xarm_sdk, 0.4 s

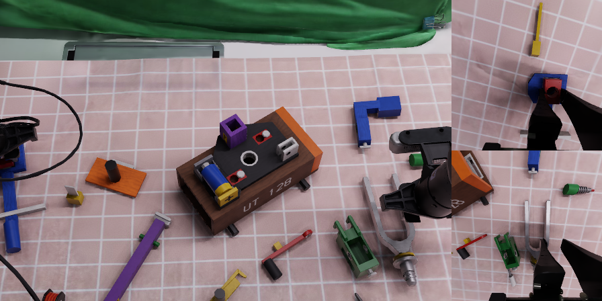R 361 -257 63, 19 4 -98, 14 -99 -1, 34. L 456 392 28, 24 7 -97, 29 -96 0, 28. Camera -1 14 861, 49 1 -87, 3 -100 0
right.set_servo_cartesian([361.5, -257.5, 63.1, -179.5, -11.0, 7.8])
right.set_gripper_position(291)
left.set_servo_cartesian([456.3, 391.8, 27.7, 179.9, -14.6, 16.8])
left.set_gripper_position(238)

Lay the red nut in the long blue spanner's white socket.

right.set_servo_cartesian([361.6, -257.5, 63.3, -179.5, -11.1, 7.8])
right.set_gripper_position(282)
left.set_servo_cartesian([456.6, 391.9, 23.9, 179.8, -14.5, 16.9])
left.set_gripper_position(0)
